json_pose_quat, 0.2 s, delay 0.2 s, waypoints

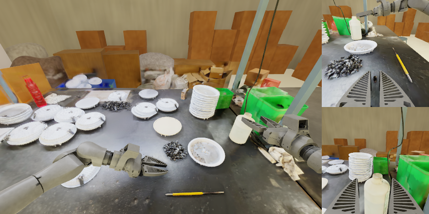R 390 -430 189, 98 7 -21, 8 -100 0, 88. L 234 14 25, 6 -91 -40, -100 -7 0, 23. Base. Camera -119 25 586, 84 0 -54, 0 -100 -1
{"right": {"position": [0.390, -0.430, 0.189], "rotation": [0.024, -0.776, -0.030, -0.630], "gripper": 0.088}, "left": {"position": [0.234, 0.014, 0.025], "rotation": [0.373, 0.613, -0.571, 0.399], "gripper": 0.023}, "base": [0.000, 0.000, 0.000]}

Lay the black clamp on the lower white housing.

{"right": {"position": [0.390, -0.429, 0.189], "rotation": [0.027, -0.778, -0.036, -0.626], "gripper": 0.089}, "left": {"position": [0.234, 0.010, 0.021], "rotation": [0.370, 0.616, -0.571, 0.398], "gripper": 0.024}, "base": [-0.001, 0.000, -0.001]}
